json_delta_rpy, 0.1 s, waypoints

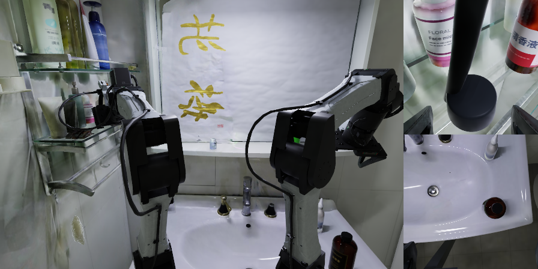R 192 -328 416, 45 -2 -89, -6 -100 -1, 98. L 303 397 507, 62 69 -38, 74 -67 0, 64. Camera -402 19 665, 96 7 -28, 7 -100 -1

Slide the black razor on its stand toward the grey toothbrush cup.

{"right": {"position": {"x": 1.9, "y": 2.1, "z": 2.0}, "rotation": {"roll": 0.8, "pitch": -1.0, "yaw": 0.6}}, "left": {"position": {"x": 16.7, "y": 19.2, "z": 10.0}, "rotation": {"roll": 1.6, "pitch": -1.0, "yaw": -0.8}, "grip": 0.25}}
